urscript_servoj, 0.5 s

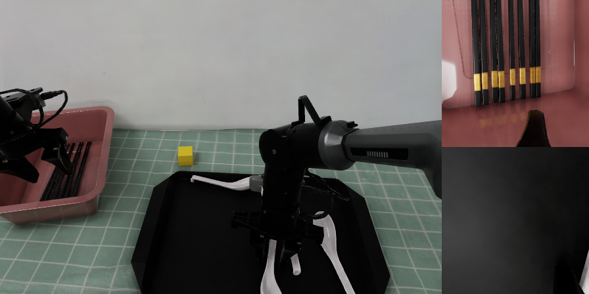R joints 33 127 -86 8 61 42, 301 -55 19, -18 4 -98, -23 -97 0, 29. L joints 14 111 -90 -14 65 12, 416 338 121, 15 -20 -97, 9 -97 22, 60. Camera 8 30 529, 75 0 -66, -1 -100 -1
servoj([0.5675, 2.2205, -1.4999, 0.1476, 1.0626, 0.7388]) # right
rq_move(181) # right
servoj([0.2387, 1.9446, -1.5747, -0.2527, 1.1338, 0.2037]) # left
rq_move(102) # left

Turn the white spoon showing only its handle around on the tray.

servoj([0.5685, 2.2202, -1.4932, 0.1476, 1.0544, 0.7388]) # right
rq_move(183) # right
servoj([0.2507, 1.9217, -1.5993, -0.2520, 1.1624, 0.2022]) # left
rq_move(103) # left
